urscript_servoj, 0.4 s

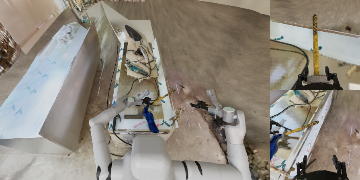R joints -16 79 43 -99 63 61 36, 460 -439 248, 74 32 -60, 37 -93 -4, 70. L joints -87 24 100 -68 -82 12 -22, 581 -98 94, 35 -83 -43, -92 -39 0, 47. Camera -52 77 1051, 63 -1 -78, -1 -100 1
servoj([-0.2878, 1.3839, 0.7543, -1.7260, 1.0955, 1.0649, 0.6359]) # right
rq_move(0) # right
servoj([-1.5209, 0.4139, 1.7534, -1.1938, -1.4394, 0.2178, -0.3779]) # left
rq_move(82) # left

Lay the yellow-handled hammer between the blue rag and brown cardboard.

servoj([-1.4178, 0.2122, 1.7676, -0.9182, -1.4072, 0.1104, -0.4393]) # left
rq_move(86) # left
